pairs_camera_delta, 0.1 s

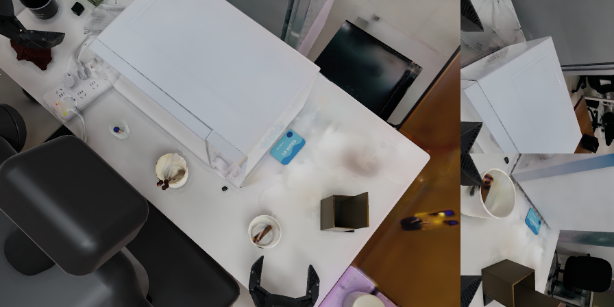R 140 243 989, 18 -75 63, 98 16 -9, 108. L -347 -290 881, 76 -9 65, 33 91 -26, 108. Camera 1124, 0 -26 -97

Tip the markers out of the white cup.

R: position x=-42 y=-9 z=+16 rotation rx=+3.0 ry=-1.3 rz=+0.3
